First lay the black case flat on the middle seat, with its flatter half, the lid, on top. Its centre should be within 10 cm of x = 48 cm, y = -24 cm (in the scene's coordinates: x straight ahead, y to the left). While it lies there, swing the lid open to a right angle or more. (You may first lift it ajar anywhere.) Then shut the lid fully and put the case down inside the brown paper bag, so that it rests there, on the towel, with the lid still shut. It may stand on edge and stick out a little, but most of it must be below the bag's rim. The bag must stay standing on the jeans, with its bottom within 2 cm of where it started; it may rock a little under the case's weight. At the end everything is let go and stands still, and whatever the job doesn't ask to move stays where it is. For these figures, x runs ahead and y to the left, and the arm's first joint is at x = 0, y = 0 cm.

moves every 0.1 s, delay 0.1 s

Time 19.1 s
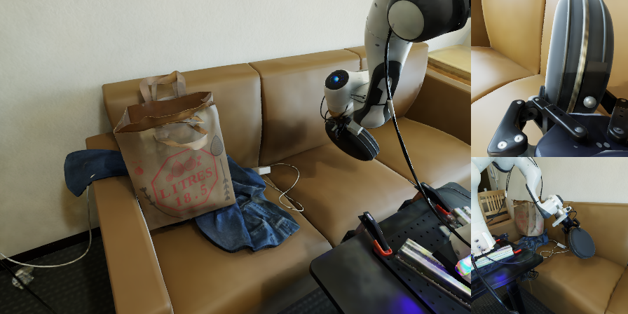C542 R619656466547578541443562446075e587518373

R493488458503494496490e480483474
R495488460503494497490e482483474
R497487462502495498490e484484475
R500487465502495498490e486484477
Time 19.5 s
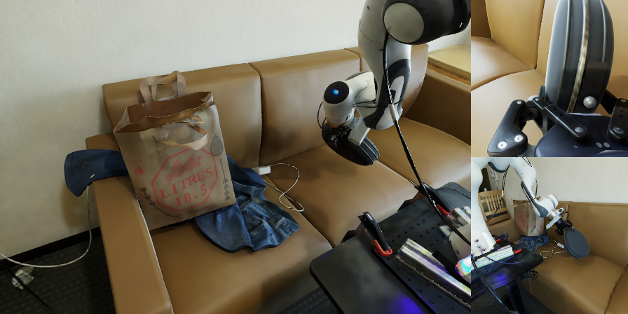C542 R614657456545576547450565442075e581516367

R502486468502496498490e488485478
R504485471502497498490e490485480
R505485475502498499490e492485482
R506485479501498499490e494486484
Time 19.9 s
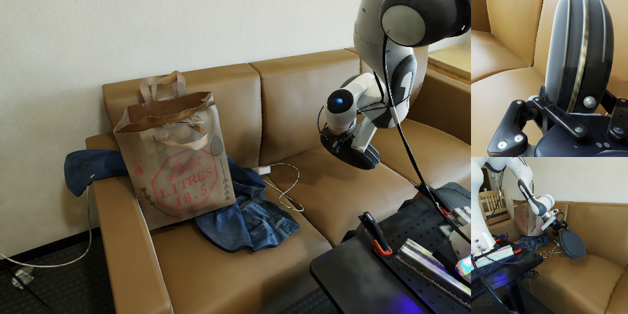C542 R612657448543575549455566440075e577515362

R507485482e496486487
R508486487e498487489
R508486490e500487491
R507486492
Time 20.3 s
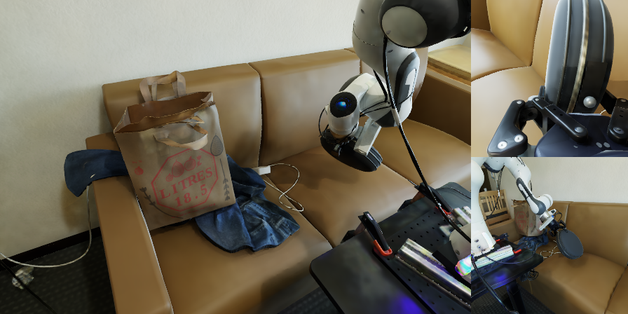C542 R612656444543575550456565439075e576515360

R507486494
R507486494
R507487494
R506488495
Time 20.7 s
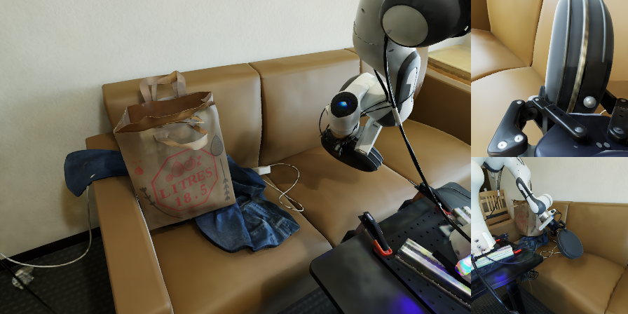C542 R613656444543575550456566439075e576514359

R504491496
R502495498
R501498500
R501500502
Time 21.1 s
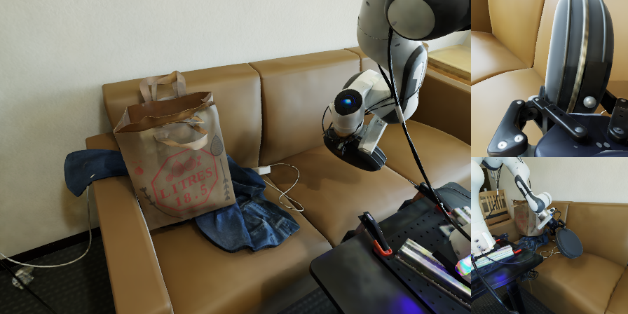C542 R614653442543575550455566439075e576511358

R501501503
R501501503
R500502502
R499502502
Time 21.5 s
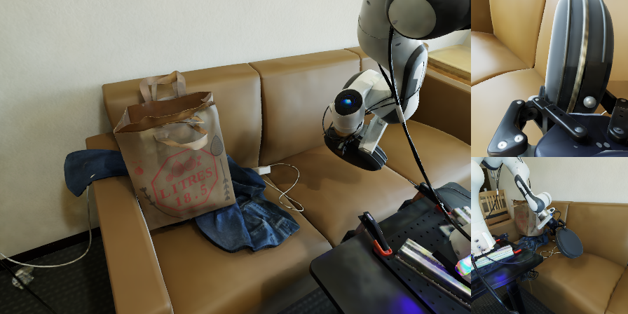C542 R614653442543575550455566440075e576511358

R499502501
R499502501
R499502501
R499502501
R499509500503499497490
R498516499505498494490
R497527498508498489490
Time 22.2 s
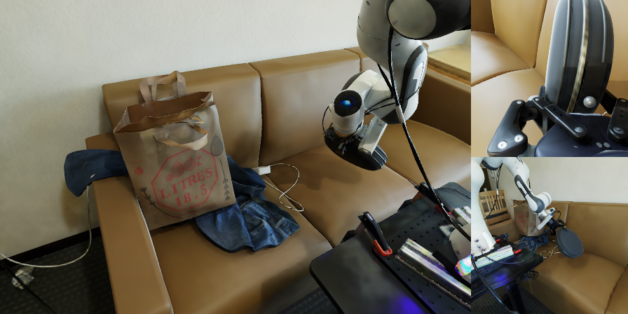C542 R614653442544573551456568441075e575512357

R495535498510497486490
R495541498512497484490
R497544498513497483490
R499544499513497483490
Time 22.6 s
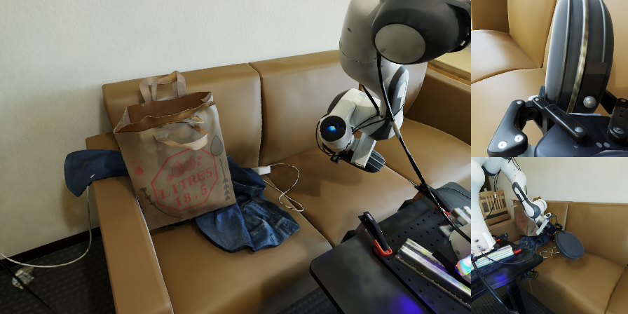C542 R612660441551562559468578447075e569521354

R500544500513497483490
R501542500513497484490
R502541501512498484490
R504537501510498486490
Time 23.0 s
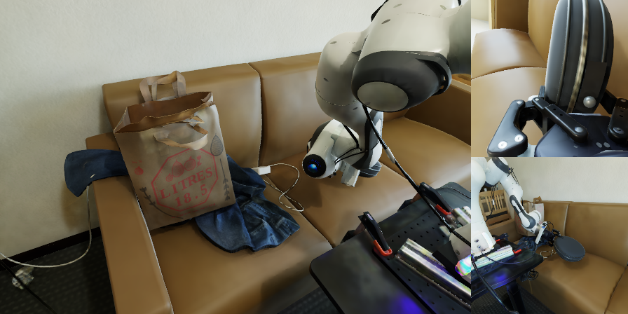C542 R610671439558545569482589457075e563537349

R505534501508499488490
R506530502505499490490
R507526502504500491490
R508519501501501493490e507524508
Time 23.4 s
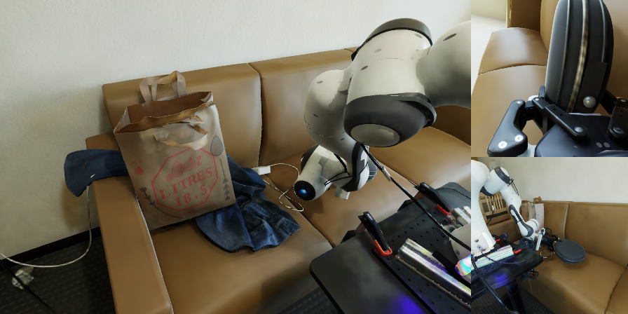C542 R609679439559532574491594466075e562550346

R509517500501501493490e508519510
R510516499500502494490
R511517499499502495490
R511515500498502495490
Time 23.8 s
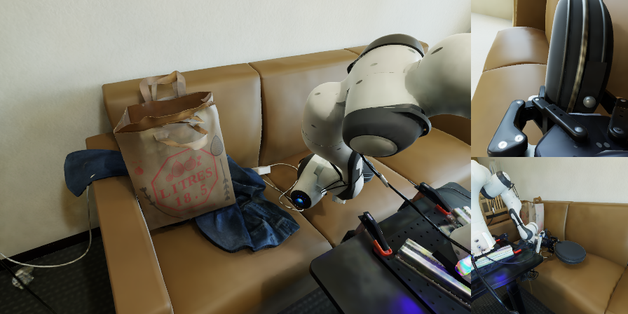C542 R608682439559527576495595470075e563556346

R512515499498502495490
R512516498498502495490e510512515
R512517497498502495490e511513516
R512517497498502495490
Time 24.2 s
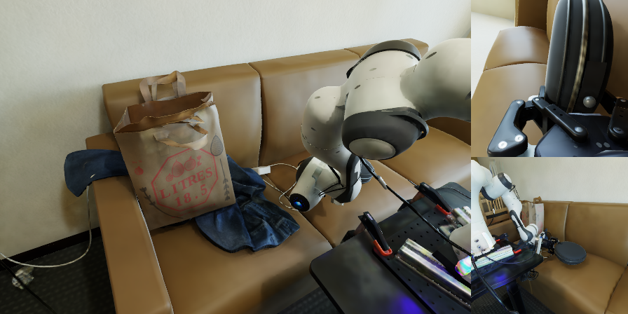C542 R608684439560525576497596471075e564558348

R513514498497502496490
R512511499497502496490
R512509498497502496490
R511508497497502496490
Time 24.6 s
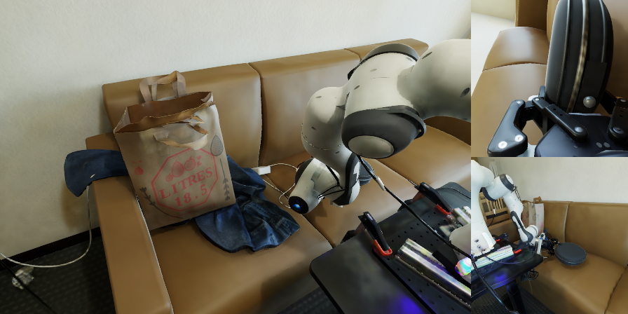C542 R608686439560525576497596471075e565560350

R512508497497502496490
R511508497497502497490
R509506498498502498490
R504503499
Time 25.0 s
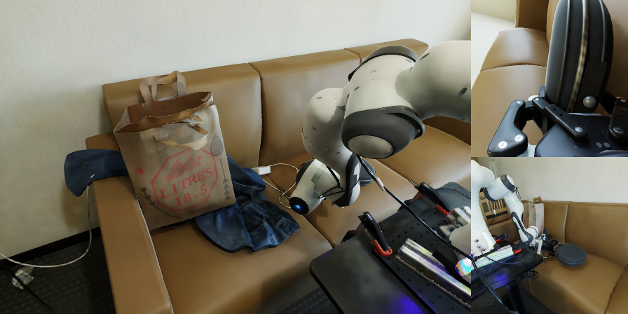C542 R610688439561525575500595469075e566561351

hold
R498499499
R499498498
R500498498
